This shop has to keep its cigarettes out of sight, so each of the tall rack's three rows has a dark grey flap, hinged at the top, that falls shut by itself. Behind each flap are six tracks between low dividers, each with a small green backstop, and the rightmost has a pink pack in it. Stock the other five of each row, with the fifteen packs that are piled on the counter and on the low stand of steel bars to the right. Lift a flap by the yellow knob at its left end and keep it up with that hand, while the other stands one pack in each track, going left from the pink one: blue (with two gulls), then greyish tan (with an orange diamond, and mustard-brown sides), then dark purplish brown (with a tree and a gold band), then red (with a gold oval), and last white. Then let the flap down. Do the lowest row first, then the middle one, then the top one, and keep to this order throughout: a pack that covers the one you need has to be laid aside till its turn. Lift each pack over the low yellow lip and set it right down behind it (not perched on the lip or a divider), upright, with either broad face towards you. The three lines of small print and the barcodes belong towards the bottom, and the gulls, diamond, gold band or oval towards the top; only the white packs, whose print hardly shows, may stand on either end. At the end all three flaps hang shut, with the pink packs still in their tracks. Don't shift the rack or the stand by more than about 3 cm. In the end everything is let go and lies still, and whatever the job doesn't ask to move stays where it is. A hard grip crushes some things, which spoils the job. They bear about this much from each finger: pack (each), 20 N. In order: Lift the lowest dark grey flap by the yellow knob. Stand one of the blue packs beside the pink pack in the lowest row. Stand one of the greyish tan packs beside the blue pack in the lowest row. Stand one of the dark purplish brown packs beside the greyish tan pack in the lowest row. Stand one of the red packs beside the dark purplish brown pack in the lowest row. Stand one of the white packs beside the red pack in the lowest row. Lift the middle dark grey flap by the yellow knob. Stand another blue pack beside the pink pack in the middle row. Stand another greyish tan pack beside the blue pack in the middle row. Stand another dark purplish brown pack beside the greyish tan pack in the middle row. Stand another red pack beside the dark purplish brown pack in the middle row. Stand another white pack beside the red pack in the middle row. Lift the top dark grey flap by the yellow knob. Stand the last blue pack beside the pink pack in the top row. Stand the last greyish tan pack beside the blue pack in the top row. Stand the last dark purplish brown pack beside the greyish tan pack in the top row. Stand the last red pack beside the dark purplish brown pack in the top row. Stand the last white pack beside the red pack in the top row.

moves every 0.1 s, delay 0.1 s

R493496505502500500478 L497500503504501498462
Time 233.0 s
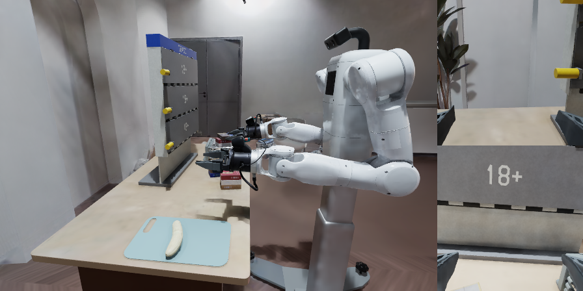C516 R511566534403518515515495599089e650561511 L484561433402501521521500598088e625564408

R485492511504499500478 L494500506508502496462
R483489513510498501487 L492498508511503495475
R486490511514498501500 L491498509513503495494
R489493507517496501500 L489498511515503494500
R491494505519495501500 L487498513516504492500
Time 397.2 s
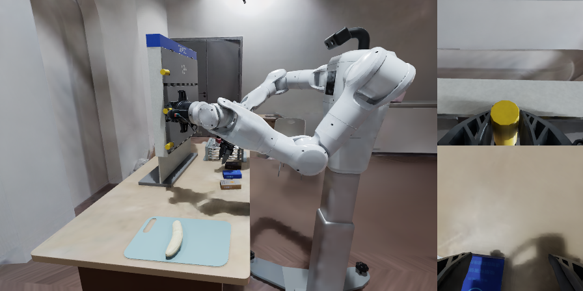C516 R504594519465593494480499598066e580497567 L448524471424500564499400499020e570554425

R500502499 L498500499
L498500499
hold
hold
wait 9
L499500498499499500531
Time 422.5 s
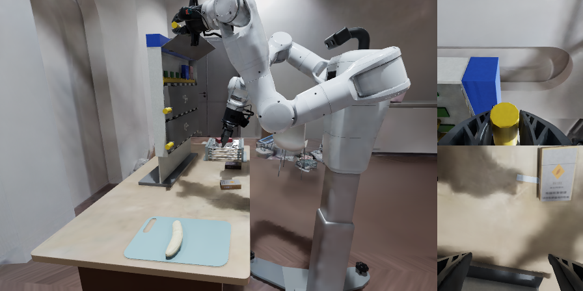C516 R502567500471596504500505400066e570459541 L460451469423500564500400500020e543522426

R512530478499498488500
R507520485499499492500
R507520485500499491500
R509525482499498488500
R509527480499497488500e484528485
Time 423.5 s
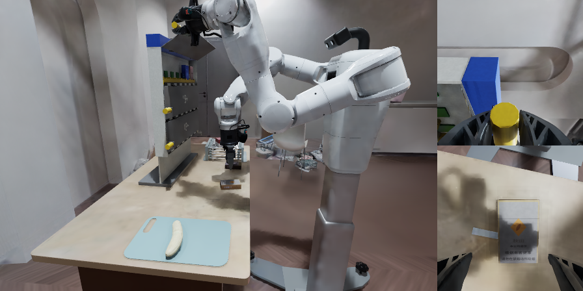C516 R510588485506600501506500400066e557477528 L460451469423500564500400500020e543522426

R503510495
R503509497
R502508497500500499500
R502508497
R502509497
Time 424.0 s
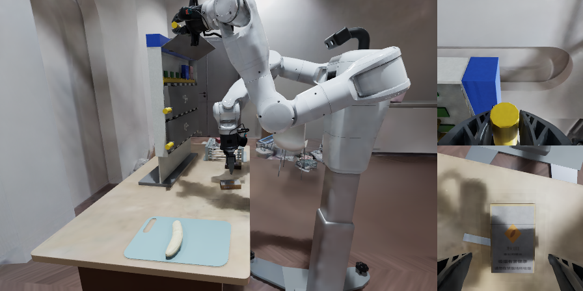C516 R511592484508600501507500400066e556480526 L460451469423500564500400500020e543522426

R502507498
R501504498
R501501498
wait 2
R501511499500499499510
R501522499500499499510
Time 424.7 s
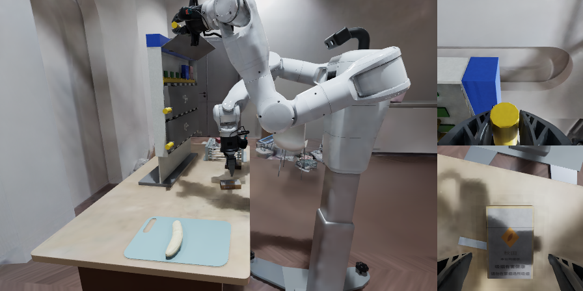C516 R511594483508600501507500400068e556482525 L460451469423500564500400500020e543522426

R503527500500499499505
R503523500
R502518500
R501515500
R501509500
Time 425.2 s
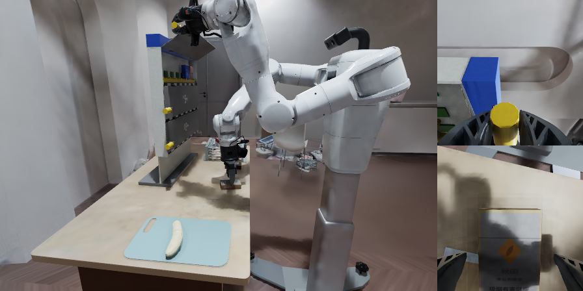C516 R512604483509600501508500400075e554489523 L460451469423500564500400500020e543522426

R501507500
R501507499
R501508499
R501508500
R501508500
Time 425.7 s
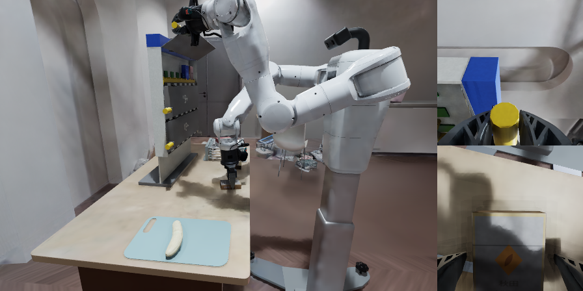C516 R512608483509600501508500400075e554492522 L460451469423500564500400500020e543522426

R501508500
R501505500
hold
hold
hold
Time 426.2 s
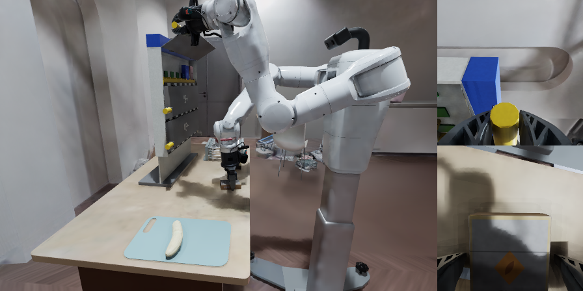C516 R512610483509600501508500400075e554494522 L460451469423500564500400500020e543522426

R500500500500500500494
R500500500500500500494
R500500500500500500488
R500500500500500500488
R500500500500500500488
R500500500500500500488
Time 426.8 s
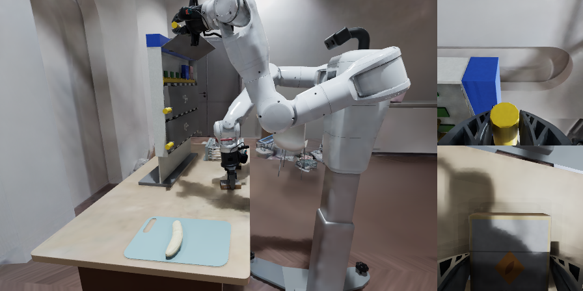C516 R512610483509600501508500400059e554494522 L460451469423500564500400500020e543522426

R500500499500500500488
R500500500500500500488
R500489500500500500494
R500479501500500500494
R496468507496505500494
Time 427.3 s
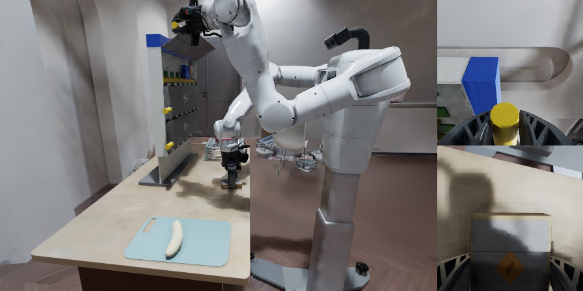C516 R513608483509600501508500400055e555492523 L460451469423500564500400500020e543522426

R496463512492509498504
R494459517490513498500
R493457517488515499500
R492454520487515499500
R492452521486515499500
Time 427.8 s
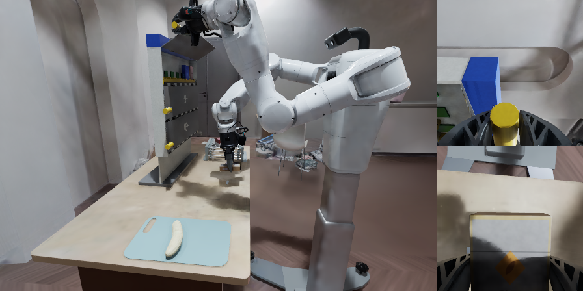C516 R512590489511598483488484402055e560481537 L460451469423500564500400500020e543522426

R491452521486515500500e526487543
R491452521487515501500e528490542
R491452521486516500500
R491452521486515500500
R490454523487515501500
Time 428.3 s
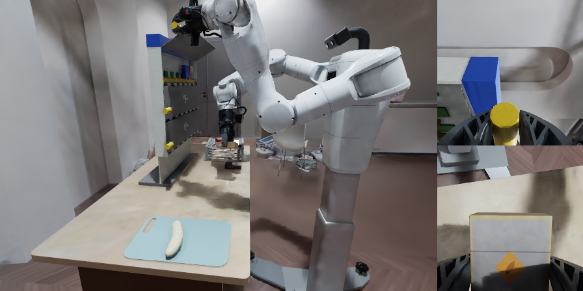C516 R508567499504590457462461416055e572475556 L460451469423500564500400500020e543522426

R490454522487515501500
R490456522487515501500e528503526
R490458522487515501500e528507525
R489459520486515501500
R489461520486515502500
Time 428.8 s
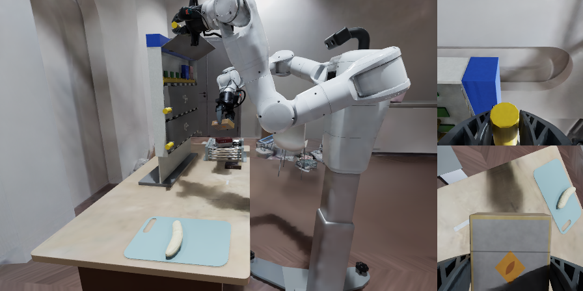C516 R503545509490577437443444441055e586474568 L460451469423500564500400500020e543522426

R488461520486515502500
R488463518486515501500
R487465518487515502500
R488466518487515502500e521511513
R489467516486515502500e520512512
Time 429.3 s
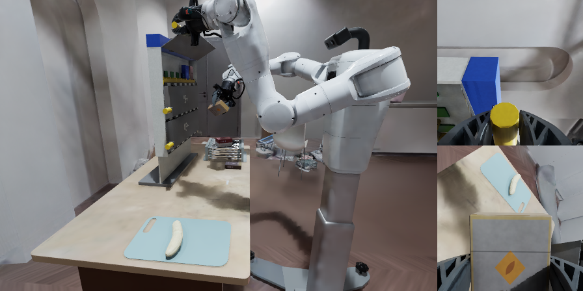C516 R497527518469559426432431473055e596475574 L460451469423500564500400500020e543522426

R489470515486514501500
R489472515486514501500
R488471514486515502500
R489473514487515502500
R489474513487515502500
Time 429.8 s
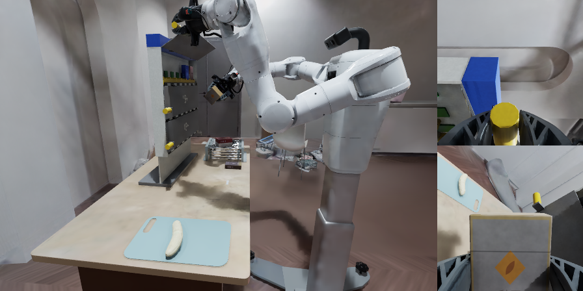C516 R491513525447540425431428510055e605479579 L460451469423500564500400500020e543522426

R489475512486514502500
R490476511486514502500
R490478511486515501500
R491479510486514501500
R491480510487514502500
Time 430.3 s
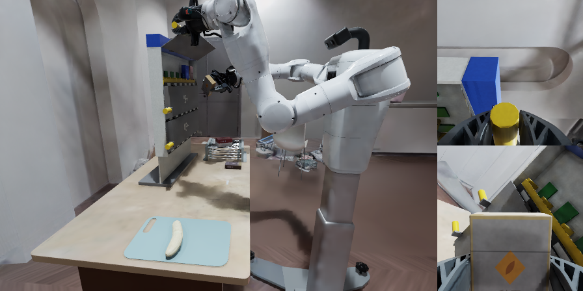C516 R484502532427521435440434546055e611482581 L460451469423500564500400500020e543522426

R491481510487514502500
R492483508487514501500e507510503
R492484508487514501500e505509502
R492486507486514502500
R492487506486514502500
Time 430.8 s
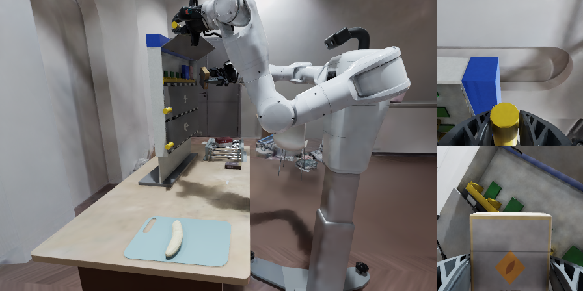C516 R480493537413506452456445571055e614485582 L460451469423500564500400500020e543522426

R493488505486514501500
R493489505487514501500
R493489503487513501500
R493490502487513501500
R493491501487513501500
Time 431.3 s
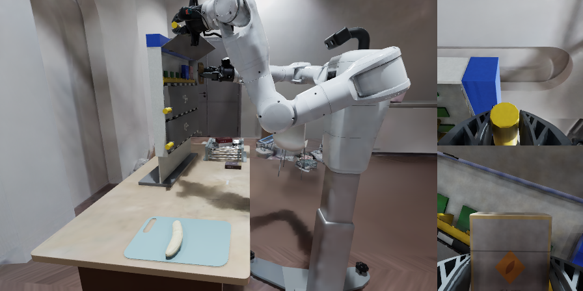C516 R475487542402494480483468593055e612485582 L460451469423500564500400500020e543522426

R493491500487513501500
R493491501487513501500
R492491501487513502500
R491491501488512502500e477501493
R490492500490510501500e478502492
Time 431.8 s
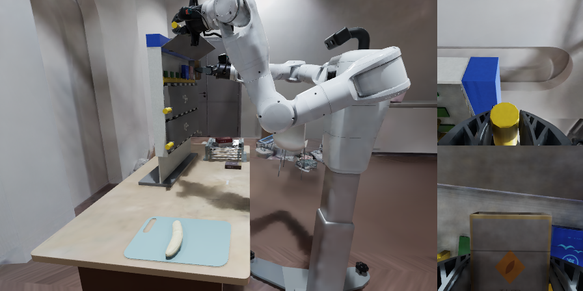C516 R471483545401491506507489599055e604483580 L460451469423500564500400500020e543522426

R490495501494505500500
R491497500
R492497502499501501500
R493498501
R493498501
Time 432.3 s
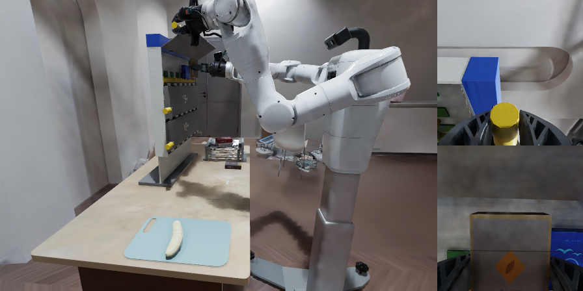C516 R466481546402491516516498599055e597483577 L460451469423500564500400500020e543522426

R493497502499501500500
R495497500
R498498500
hold
hold
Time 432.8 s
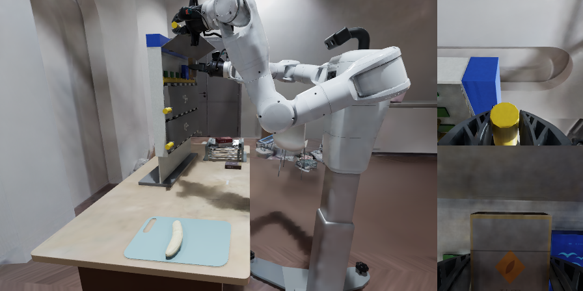C516 R464481546402491517517499598055e595483576 L460451469423500564500400500020e543522426

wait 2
R493498501
R486498502
R480499502
R478499503499499500500
R479500503
R481499503
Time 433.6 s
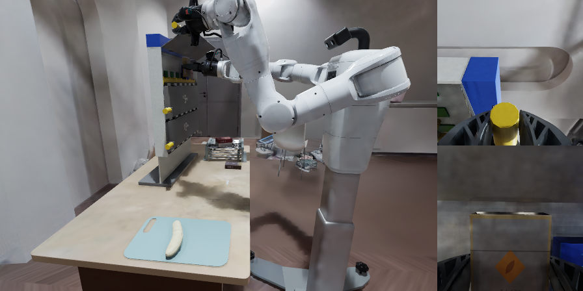C516 R456480548402491517517500599055e590483573 L460451469423500564500400500020e543522426

R484500501
R487500501
R492502500
R495503500
R497506499e497508500
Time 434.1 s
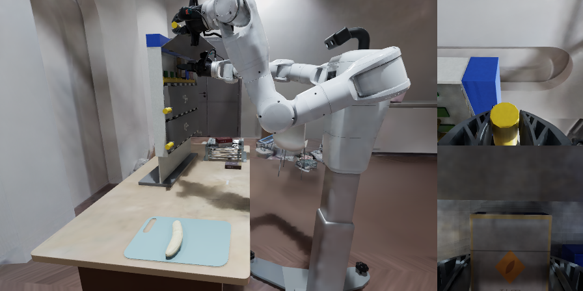C516 R450481549402491517517500599055e585483570 L460451469423500564500400500020e543522426

R499509499e498509500
R500508500
R500505500
R500505501
R500508501
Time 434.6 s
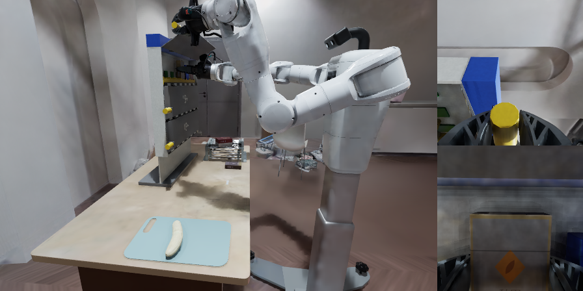C516 R449484548402491517517500599055e585485570 L460451469423500564500400500020e543522426

R500506500
R501506500
R501505500
R500505501
R500502501
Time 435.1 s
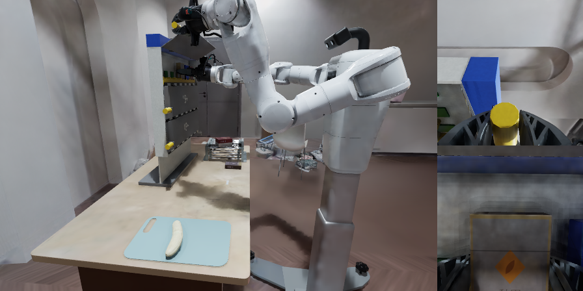C516 R449486548402491516516500599055e585486570 L460451469423500564500400500020e543522426

hold
hold
hold
R501500501500500500514
R501500501500500500512
R500500501500500500508
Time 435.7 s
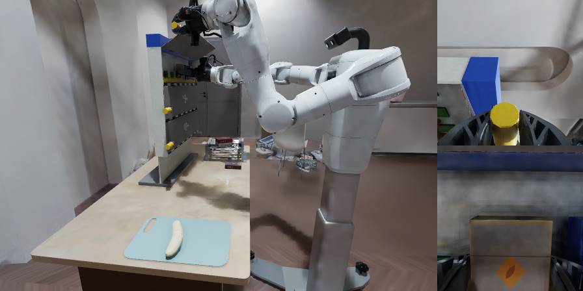C516 R449487548402491517517500599059e585486570 L460451469423500564500400500020e543522426

hold
R510500498
R521500496
R530504496500500498500
R534508496500499495500
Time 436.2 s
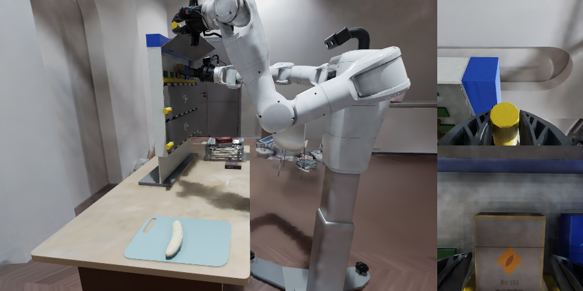C516 R455487548402492517517500599066e588486573 L460451469423500564500400500020e543522426

R523506497500499496500
R520512499499499491500
R523523499498498484500
R517512501499498489500
R515512500499498491500e512505506
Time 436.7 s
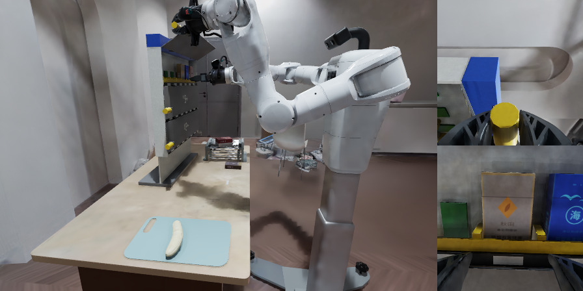C516 R467496547402510515515499599066e598486578 L460451469423500564500400500020e543522426

R520523499498498488500e514507506
R520525500498499488500
R519525501499499489500
R520527501499499488500
R521529501498499487500
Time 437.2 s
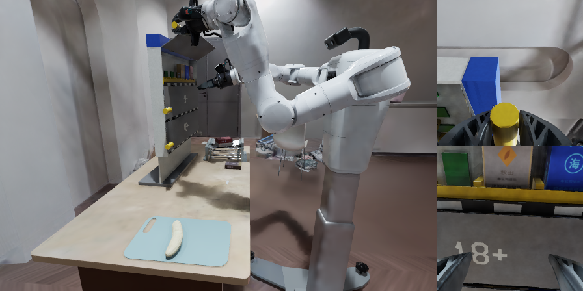C516 R476507547405530512512498599066e604487580 L460451469423500564500400500020e543522426

R513517501499500493500
R512518501499500493500
R517527500499499490500
R520532501499499489500
R513522501499500492500
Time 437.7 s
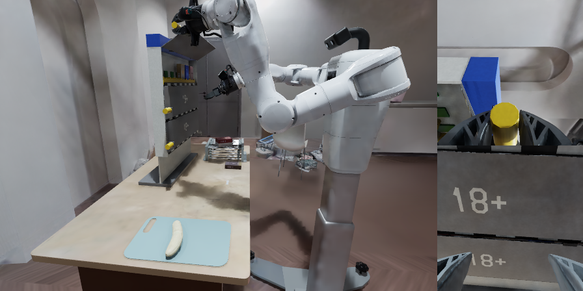C516 R485520547412546509510499599066e608488581 L460451469423500564500400500020e543522426

R513522501499500492500
R516527500499500490500
R519534500499500488500e504509501
R513522499499500493500e502509501
R513523499498500493500
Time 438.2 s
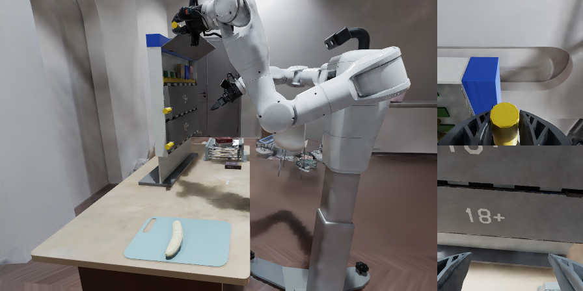C516 R492532547420559509510499600066e610490582 L460451469423500564500400500020e543522426

R516529499498500490500
R518534500499500488500
R512522501500500492500
R511522500499500492500
R514529498499500490500
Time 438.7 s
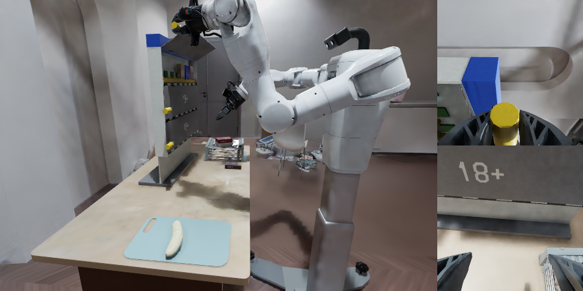C516 R499545546430572507510500600066e610492582 L460451469423500564500400500020e543522426

R517535498499500488500
R512523498499500492500
R511523499499501492500
R514530498499501489500
R517535497499500486500
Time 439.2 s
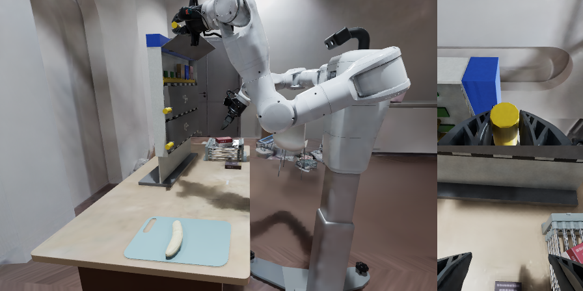C516 R506559546443582506511500599066e608493581 L460451469423500564500400500020e543522426

R510522498499500491500
R509522498499500491500e492509498
R514529498498500487500e488511496
R514531496498501487500
R513530497499501486500
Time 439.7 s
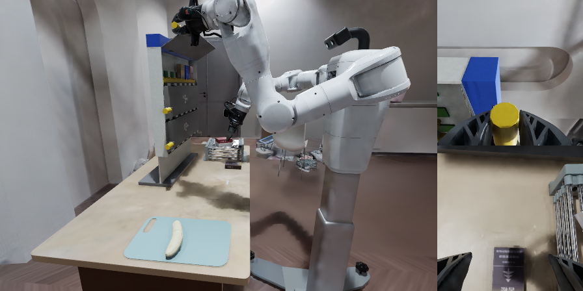C516 R513573545462592504511500599066e603496580 L460451469423500564500400500020e543522426

R514531497498501484500
R509523499499501488500
R507518499499501491500
R507517498499500491500
R507517499500500491500
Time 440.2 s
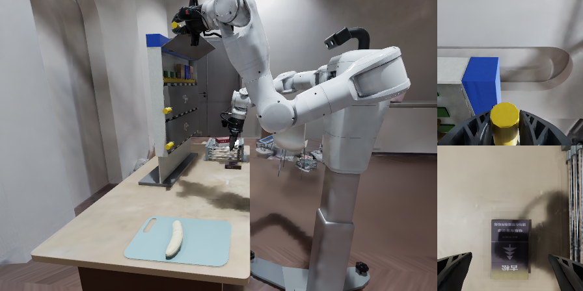C516 R518584544480598502513501599066e596498577 L460451469423500564500400500020e543522426

R505512498500500494500
R503509498499500497500
R502509499
R502509499
R502508498500500499500
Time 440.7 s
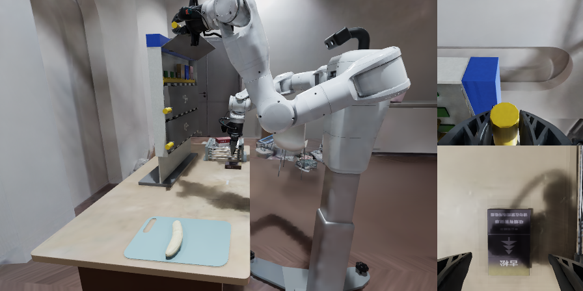C516 R520590544489599501514500599066e592500575 L460451469423500564500400500020e543522426

R502508498e495497497
R502508498500500498500e494496497
R501505500
R499502499
hold
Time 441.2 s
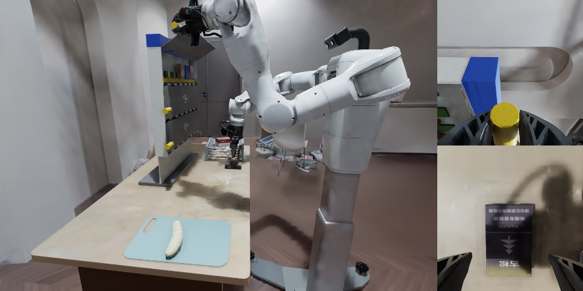C516 R521593544491600502514499599066e590500574 L460451469423500564500400500020e543522426

hold
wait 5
R499510500499500498509
R499521499499500495509
R500526500500500494506
R500522499500500496500
